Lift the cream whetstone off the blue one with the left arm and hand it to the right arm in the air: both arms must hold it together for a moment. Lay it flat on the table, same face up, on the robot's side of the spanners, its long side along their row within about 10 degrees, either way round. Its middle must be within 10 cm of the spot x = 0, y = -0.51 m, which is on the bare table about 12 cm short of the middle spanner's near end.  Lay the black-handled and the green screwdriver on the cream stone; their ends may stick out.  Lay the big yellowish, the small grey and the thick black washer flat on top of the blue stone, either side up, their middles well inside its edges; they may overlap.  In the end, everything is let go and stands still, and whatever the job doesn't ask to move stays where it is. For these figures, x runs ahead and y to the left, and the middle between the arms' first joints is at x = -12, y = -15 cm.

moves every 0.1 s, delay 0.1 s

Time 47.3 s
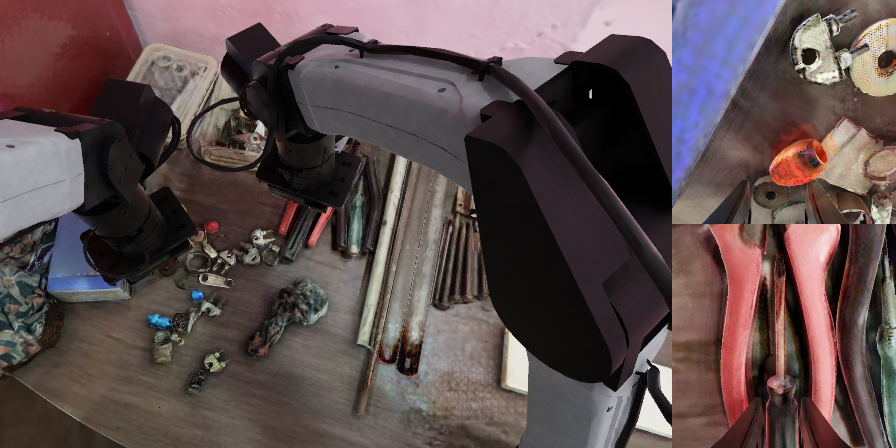C565 R500635323503599510593501464020 L456637302500600503581498559027

R502512497497500498500 L499507494497500500500
R501508498 L499507494497500500500
R500503498 L499507494496500500500
L499507494496500500500
L499507495497500500500
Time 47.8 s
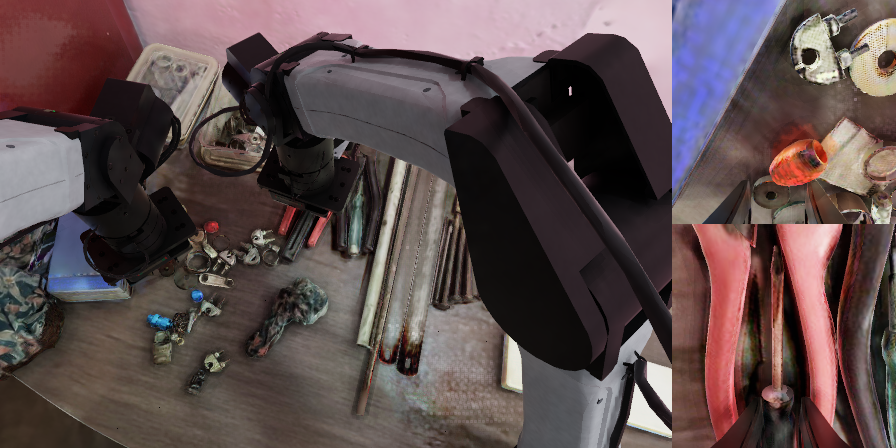C565 R500638323505600507593498464020 L456637302500600503581498559027

L499507494497500500500
L499509492495501500500
L498510491494501500500
L498513489494501500500
L498515488493500501500
L498516487493500501500
L498518486492501501500
L499509492496501500500
L500501497499500500500
L500501497
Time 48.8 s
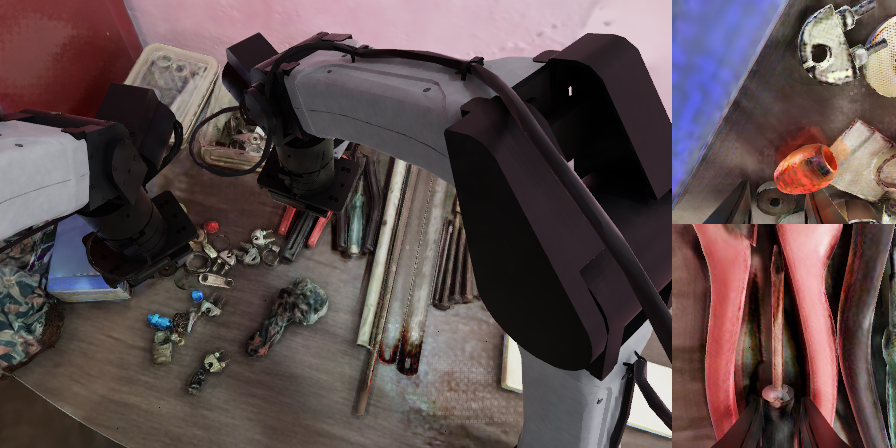C565 R500638323504600507593499464020 L455638301499600501581500559027

L500501497
L500501497
L500501497
L500501497
L500501497
L500501497
L500501497
L499502497
L499502497
L500502497
L500502497
L500502497
R501500501500500500490 L500501499499500500482
R501500501500500500490 L501500500500500500482
R501500501500500500493 L501500501500500500491
R501500501500500500493 L500500500500500500494
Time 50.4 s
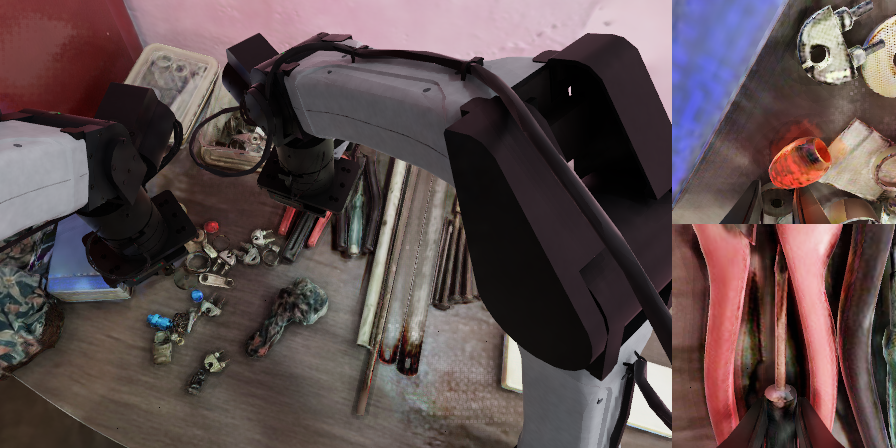C565 R500638322504600507593498464016 L455638302499600501581500559017

R501500501500500500493 L500500501500500500494
L500501500500500500494
L500500500500500500504
L500500501500500500490
R498481501501499500490 L500482503501500500504
R497462502503497501490 L501463505502500500500
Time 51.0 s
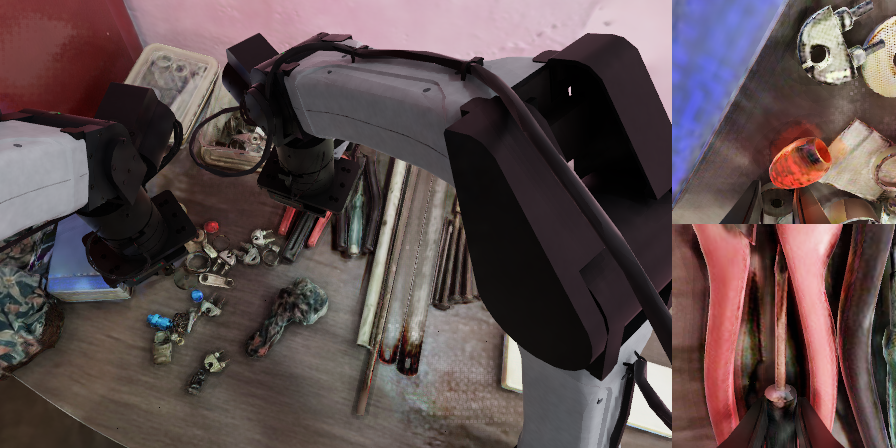C565 R500638322504600507593498464016 L455638301499600501581500559017

R501443502504497502490 L500444506
R507429501505498502490 L499435504502501500500
R530437490506498502490 L486446502499512501500
R551454478506499501490 L474460500497524502500
R573477466503500498490 L462483501496534504500
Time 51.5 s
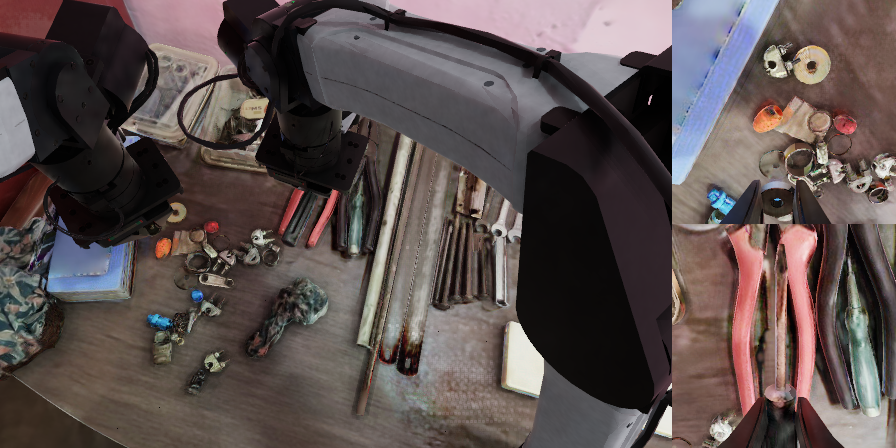C565 R506621320502599510594502466016 L453616307501600510584494553017

R579492463501500497490 L459498503496542504500
R576497465502498497490 L463508505497545505490
R572498466503496497490 L465512509498546504490
R569495469505494498490 L473520511499539503504
R568493471506493499490 L478526513501533502500
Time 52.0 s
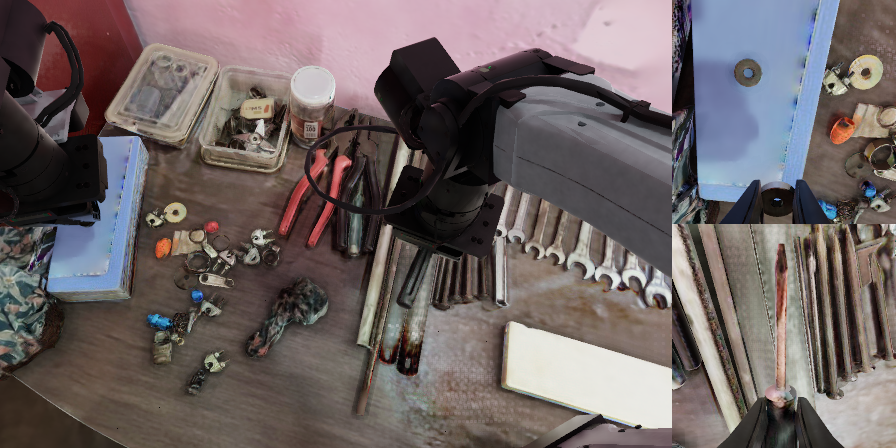C565 R539622300507600505592496461016 L437616308499600507599500513017

R568493472506492499490 L489527510500523501500
R567494471505491498490 L496528503498515500500
R565495470504489498490 L500524501497509500500
R564496468504488498490 L500520500497505499500
R565497468504487498490 L500517500497503499500
